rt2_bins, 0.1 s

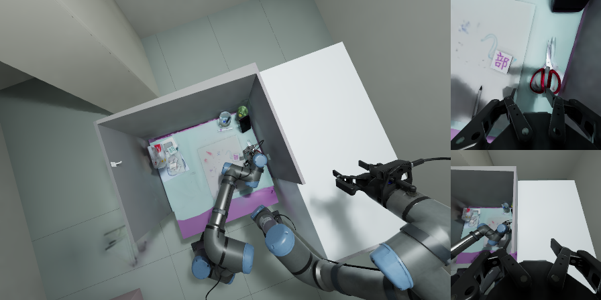R 368 -485 724, 48 -2 -88, -1 -100 2, 87. L 498 -285 66, 6 1 -100, 18 -98 0, 68. Camera 516 -109 1331, 9 -2 -100, -35 -93 -1

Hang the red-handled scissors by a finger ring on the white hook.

0 128 128 128 128 128 128 0 128 128 128 128 128 128 57
